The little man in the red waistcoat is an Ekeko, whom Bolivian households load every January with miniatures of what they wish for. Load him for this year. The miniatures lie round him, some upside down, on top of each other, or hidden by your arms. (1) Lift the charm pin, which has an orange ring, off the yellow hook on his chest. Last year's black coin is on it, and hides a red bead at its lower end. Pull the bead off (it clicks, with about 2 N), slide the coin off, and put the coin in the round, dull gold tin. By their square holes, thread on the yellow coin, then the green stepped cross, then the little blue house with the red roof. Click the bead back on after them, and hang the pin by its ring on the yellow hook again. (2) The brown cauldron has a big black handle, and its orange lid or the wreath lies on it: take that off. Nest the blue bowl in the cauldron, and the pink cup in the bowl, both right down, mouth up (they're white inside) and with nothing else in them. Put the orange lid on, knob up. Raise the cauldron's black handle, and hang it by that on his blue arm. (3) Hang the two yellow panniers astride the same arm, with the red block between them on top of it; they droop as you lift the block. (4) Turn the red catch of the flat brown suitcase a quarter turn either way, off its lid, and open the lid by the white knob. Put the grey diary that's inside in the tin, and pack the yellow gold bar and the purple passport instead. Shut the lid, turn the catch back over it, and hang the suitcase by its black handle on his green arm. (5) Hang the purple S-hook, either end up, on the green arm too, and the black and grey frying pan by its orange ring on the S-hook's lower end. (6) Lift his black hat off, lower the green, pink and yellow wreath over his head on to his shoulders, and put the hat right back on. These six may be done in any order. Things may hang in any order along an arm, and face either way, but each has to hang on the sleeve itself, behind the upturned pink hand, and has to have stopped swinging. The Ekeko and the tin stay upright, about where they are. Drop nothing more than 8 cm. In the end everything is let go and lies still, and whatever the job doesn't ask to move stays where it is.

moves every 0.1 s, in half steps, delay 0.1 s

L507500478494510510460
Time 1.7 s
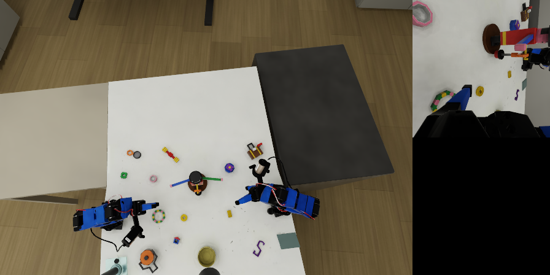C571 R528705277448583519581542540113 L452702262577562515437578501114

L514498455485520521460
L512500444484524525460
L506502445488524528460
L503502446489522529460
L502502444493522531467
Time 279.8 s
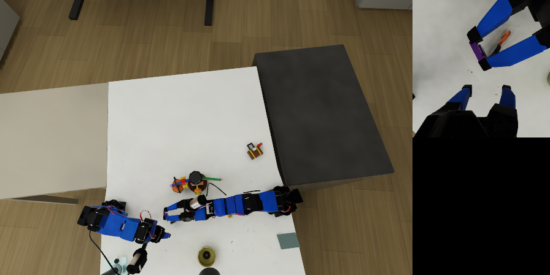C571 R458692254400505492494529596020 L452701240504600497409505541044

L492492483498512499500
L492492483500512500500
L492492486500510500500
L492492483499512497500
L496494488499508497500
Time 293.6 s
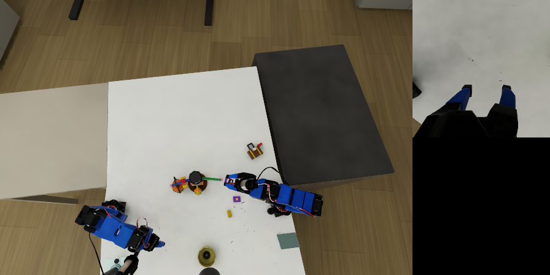C571 R510687281420553530529489595020 L449699235504600497415505552045

hold
hold
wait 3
R489502498503494495490
R480502495506488490490
R480502495503490492490
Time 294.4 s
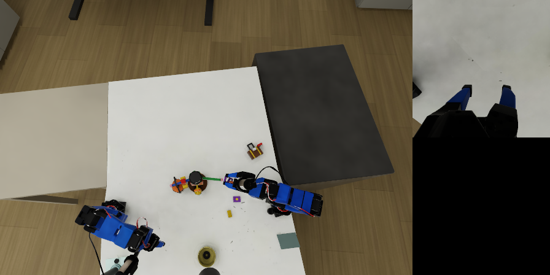C571 R509687282422554530527486595020 L449699235504600497415505552045

R480500497
R484500495
R490506494
R493508496500496500490
R497516493499496497490
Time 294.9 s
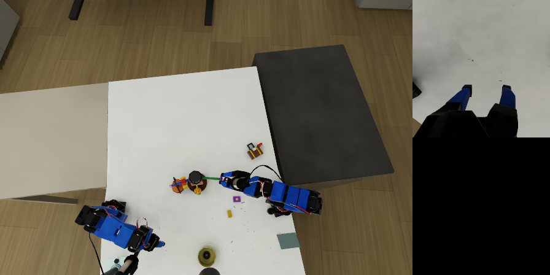C571 R505687282422555529525485596020 L449699235504600497415505552045

R500516493
R497512493
R494510494
R494504494497500512490
R494500494495504527490
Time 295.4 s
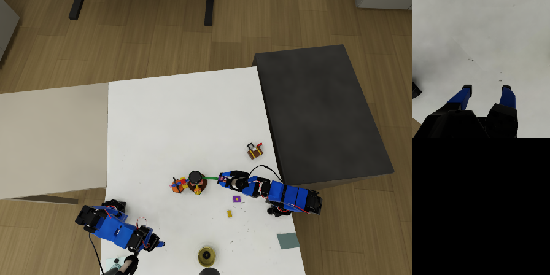C571 R504689283420553529525485596020 L449699235504600497415505552045

R497506493500502531490
R497510493504498531490
R497510493501498517490
R500508493
R500502493
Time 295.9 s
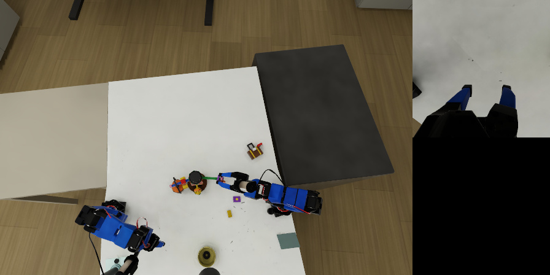C571 R504688283411533533530487595020 L449699235504600497415505552045

R500504493
R499504494
R500506493
R500502496
hold
hold
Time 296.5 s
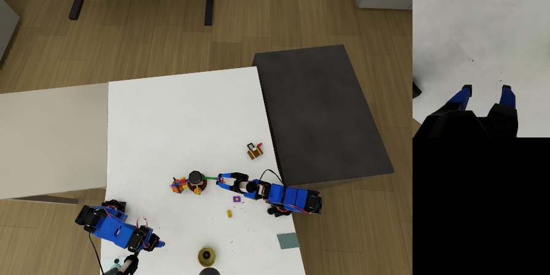C571 R504689282411533532529489595020 L449699235504600497415505552045

hold
R487496502502500508490
R476490504503500518490
R474492505502500520490
R475496503503500518490
R482494503502500513490
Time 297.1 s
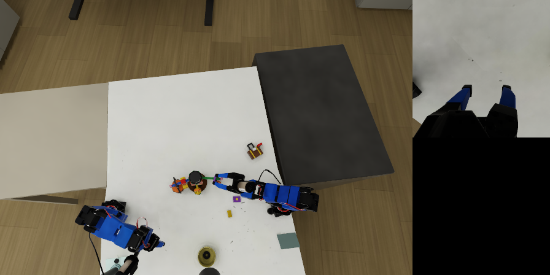C571 R500689282408523531530491595020 L449699235504600497415505552045

R486494503502500513490
R483494504503500514490
R483494504502500513490
R486492503500500512490
R489498503501500506490
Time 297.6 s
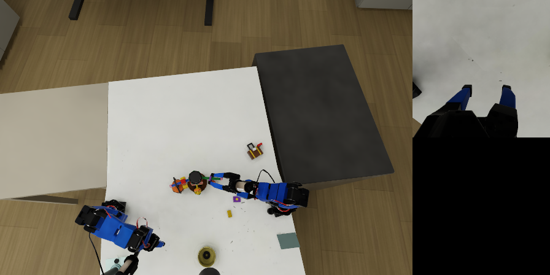C571 R497689283406516531530493595020 L449699235504600497415505552045

R492504502
R494502501
hold
hold
hold
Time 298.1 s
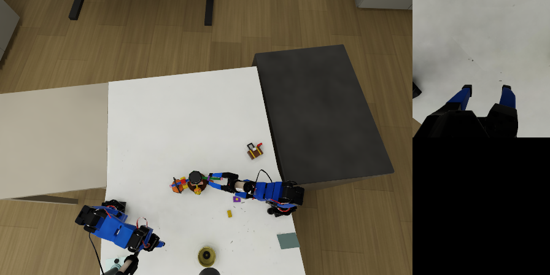C571 R496690283406513531530494595020 L449699235504600497415505552045

hold
hold
hold
R500500500500500500540
R500500500502500501540
R500498500502500501540
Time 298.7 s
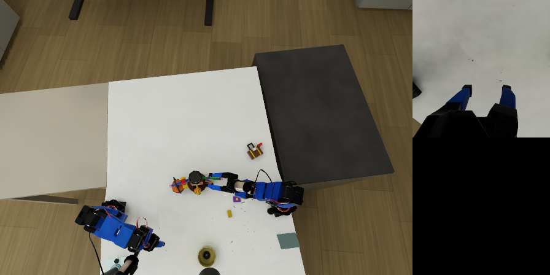C571 R495690283406514531530494595039 L449699235504600497415505552045

R500498500499500502524
R500498500499500502512
hold
hold
hold
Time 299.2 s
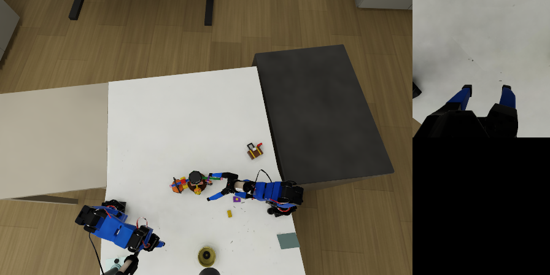C571 R495690283406514531530494595072 L449699235504600497415505552045

hold
R515498507499504497500
R529498511499508494500
R533470511500510496500
R532440513502510497500
R531456529498516487500
R530486542493522477500
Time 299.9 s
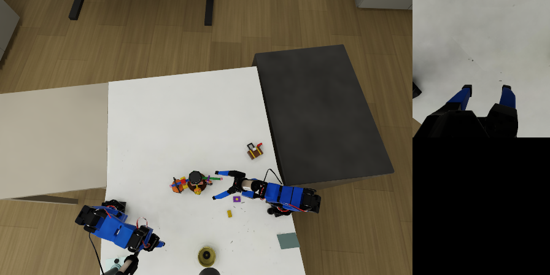C571 R501682284408518535534494594072 L449699235504600497415505552045

R526498542493522474500
R524502541493520474500
R527502543490522475500
R530500542488522474500
R532502539488522474500
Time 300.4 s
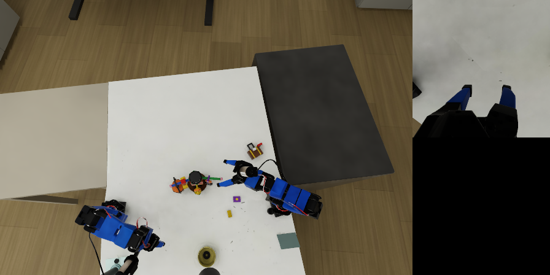C571 R508683295423543548550492586072 L449699235504600497415505552045

R535502538487522475500
R536508537484522476500
R538510533484522476500
R539514531481522477500
R539518531481522477500
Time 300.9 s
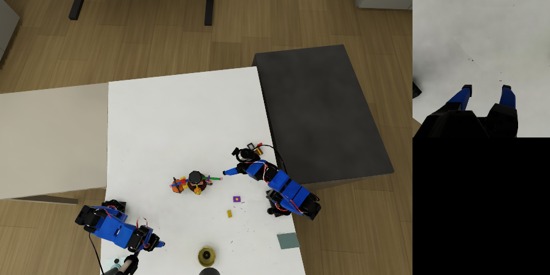C571 R517685304445566552563491577072 L449699235504600497415505552045

R540524530480520478500
R543530529479522480500
R544534525478522479500
R546534521477520481500
R545534519476520482500
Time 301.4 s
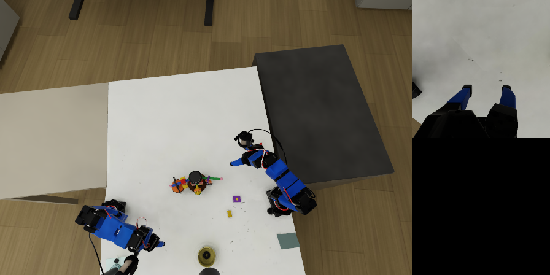C571 R527694312469584545575492566072 L449699235504600497415505552045

R545534519475522484500
R547534515473520486500
R548534513473520486500
R528518508484512492500
R523516505485510493500
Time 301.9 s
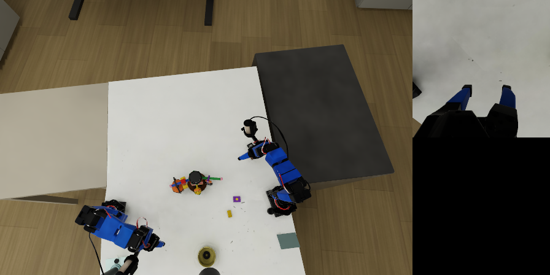C571 R538703316488595529584495553072 L449699235504600497415505552045

R531520507483512494500
R533522504483514494500
R518510504490508496500
R516508501490506496500
R518510502490508496500
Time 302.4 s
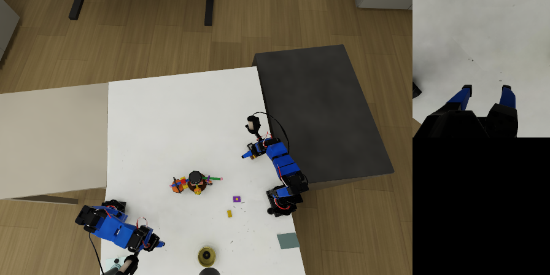C571 R543708317495598517589497546072 L449699235504600497415505552045

R518510502490508496500
R516510501492506497500
R516510501492506497500
R516508501492506497500
R517508503492506497500
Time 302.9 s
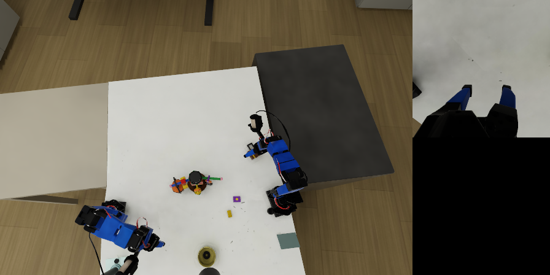C571 R547711317497599510591498542072 L449699235504600497415505552045

R512504503494504499500
R507500500
R504500500
R504500500
R504500500
R504500500
hold
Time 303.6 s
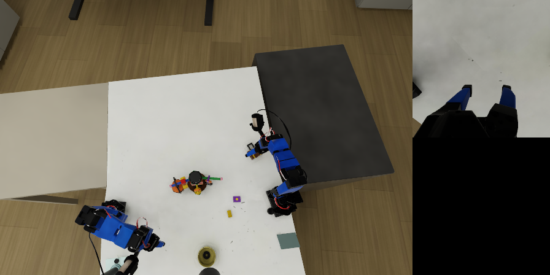C571 R548711317498600507591499541072 L449699235504600497415505552045

hold
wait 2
R501514498
R501524498
R499524497
R500520496
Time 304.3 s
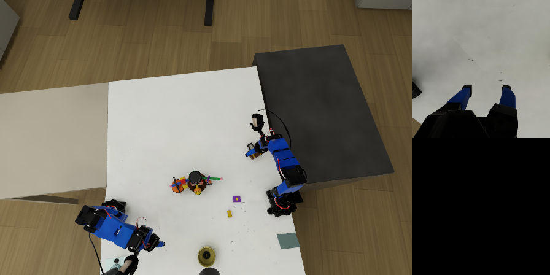C571 R548713318498600509592498540072 L449699235504600497415505552045

R499516497
R499516497
R501516498
R501514498
R501512498
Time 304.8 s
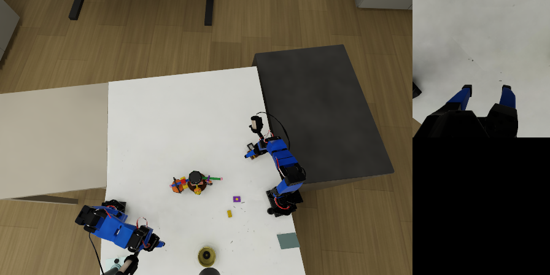C571 R548717318498600509591498540072 L449699235504600497415505552045

R501508498
R498504499
hold
hold
R498502499500500500492
R500502500500500500492
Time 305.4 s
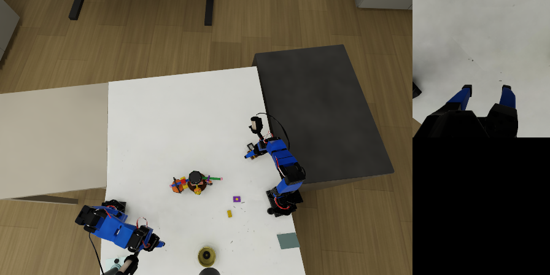C571 R548718318498600508592498540071 L449699235504600497415505552045

R501502498500500500484
R501502498500500500484
R499500502500500500484
R500500500500500500484
R500500500500500500484
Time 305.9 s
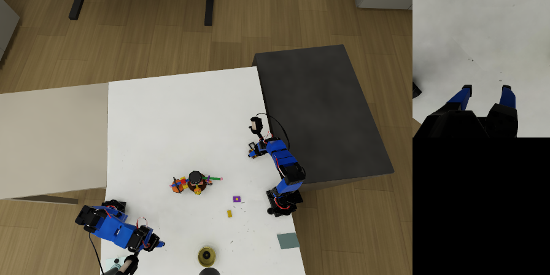C571 R548719317498600508591498540051 L449699235504600497415505552045

R500500500500500500492
R500500500500500500492
R500500500500500500492
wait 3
R500486504
R497472508504500500490
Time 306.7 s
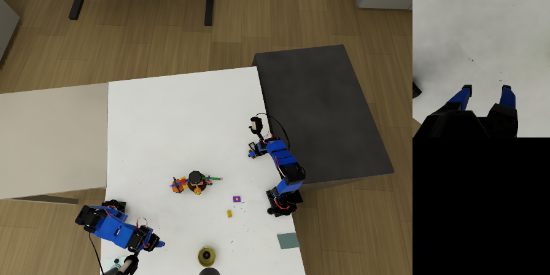C571 R548719317498600507591499540051 L449699235504600497415505552045

R496462502
R495452504504498500490
R495464504
R498474503
R498484503
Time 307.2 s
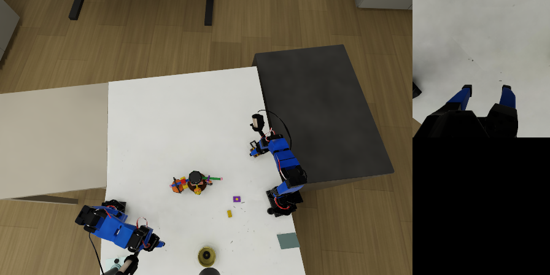C571 R549711317499600506591499540051 L449699235504600497415505552045

R497492505
R499496502
R499496502
R499496502
R499496502
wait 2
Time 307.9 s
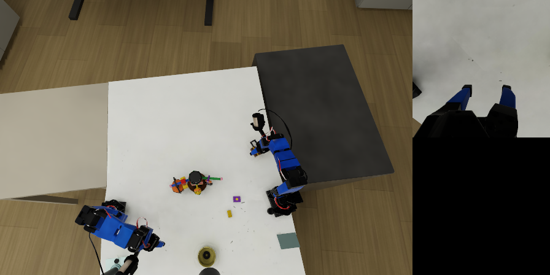C571 R549710317498600507591499540051 L449699235504600497415505552045

hold
R481494477498488499490
R464490452496478500490
R467496454496480500490
R466496456496478500490
R458488450498470499490
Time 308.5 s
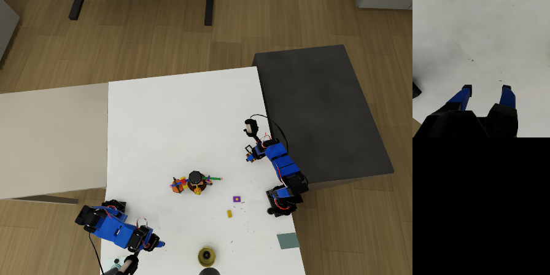C571 R542708310497600508585499553051 L449699235504600497415505552045

R472492466498480499490
R474496470498480499490
R464494456498468499490
R456494454500464500490
R456494461502466501490
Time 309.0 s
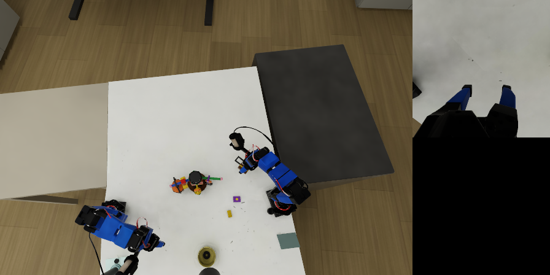C571 R531705300495600507567499574051 L449699235504600497415505552045

R457498459500466500490
R461502452498466499490
R466502448498464499490
R470502446498464499490
R477506443499464497490
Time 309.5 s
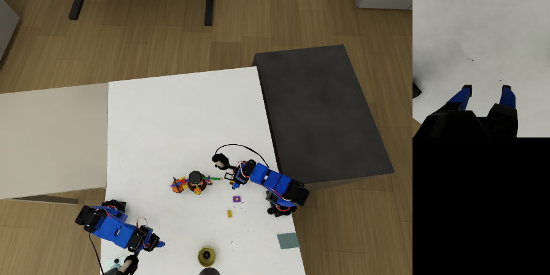C571 R520705286493600504539499592051 L449699235504600497415505552045

R480508441499464497490
R485506441499466497490
R488504440501464498490
R492502441500464500490
R495502440500466500490
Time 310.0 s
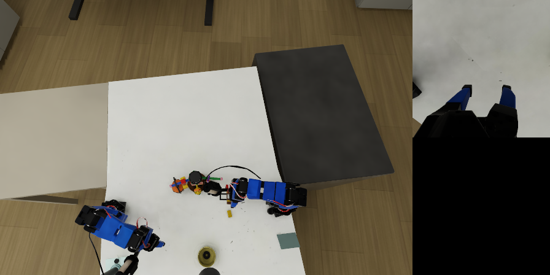C571 R515705270492600502505499600051 L449699235504600497415505552045

R500502439500466500490
R505500439499464502490
R503502438499464502490
R501504437499466502490
R499510433500466500490
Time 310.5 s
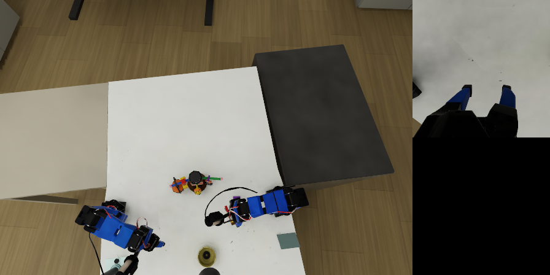C571 R516705253492600499472498596051 L449699235504600497415505552045

R496514431500466500490
R494510456499480502490
R498510458499482502490
R498514447500476500490
R499514448500478500490
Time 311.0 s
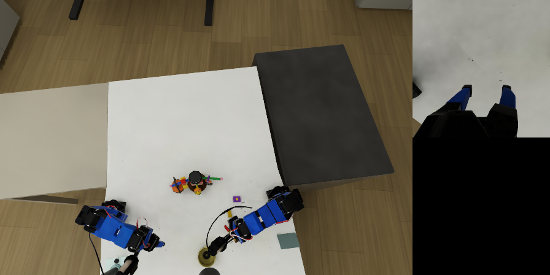C571 R516708238493600498449498586051 L449699235504600497415505552045

R500510458499484502490
R503508464499486502490
R505508473500490500490
R502506478499492502490
R501504479499492502490
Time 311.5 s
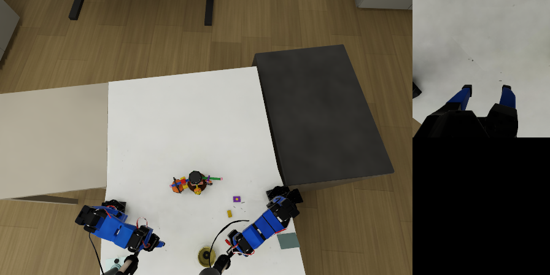C571 R517710228493600497436498577051 L449699235504600497415505552045

R502504482500494500490
R503504483500494500490
R503504483500494500490
R502504485
R502504489500498500490
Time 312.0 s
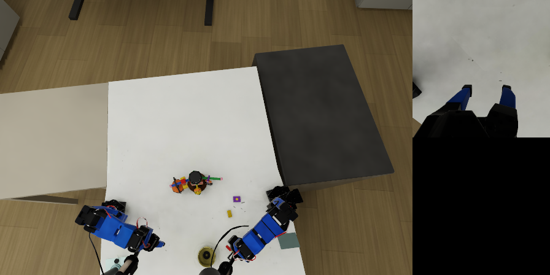C571 R517711224493600496433498574051 L449699235504600497415505552045

R501502494
R502502497
hold
hold
hold
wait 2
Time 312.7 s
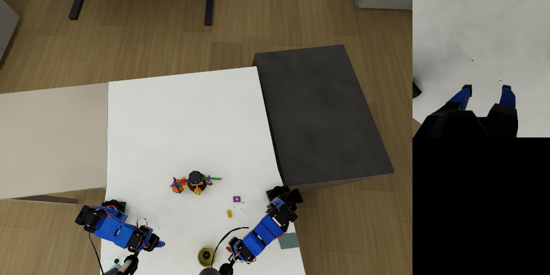C571 R518711224493600496432498573051 L449699235504600497415505552045

hold
R503514502501498498490
R505524503
R504522505502500497490
R504520505
R502518501
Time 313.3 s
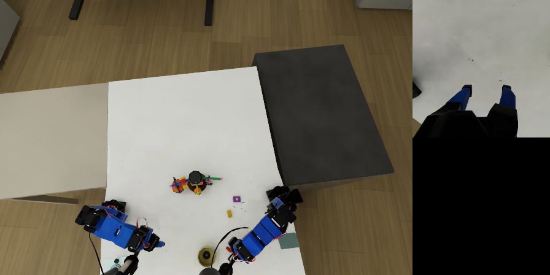C571 R518714223493600496432498573051 L449699235504600497415505552045

R503516502
R503516502
R502516501
R503516502
R502510501
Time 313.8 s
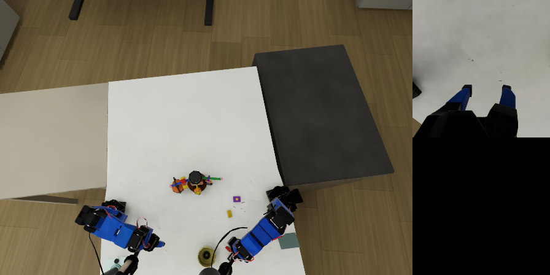C571 R518718223493600496432498573051 L449699235504600497415505552045

R501504503
hold
hold
hold
R502502501501500498514
R502500501500500500511
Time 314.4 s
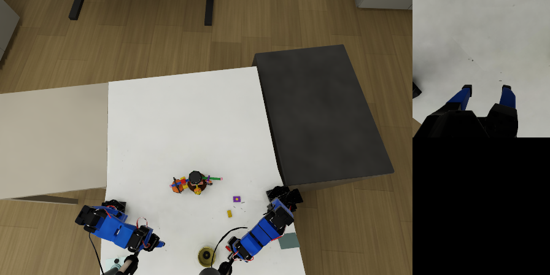C571 R518719223493600496432498573052 L449699235504600497415505552045

R500500500500500500508
hold
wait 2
R492484502499502502500
R486468503498506503500
R490460505500514500500
